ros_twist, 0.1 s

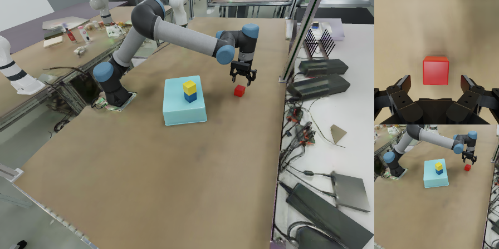R 752 288 86, 0 0 -100, -98 20 0, 80. Camera 839 -547 667, -34 56 -76, 91 40 -11

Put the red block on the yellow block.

twist: {linear: {x: -0.005, y: 0.001, z: -0.002}, angular: {x: 0.00, y: 0.00, z: 0.00}}
gripper: {position: 0.080}
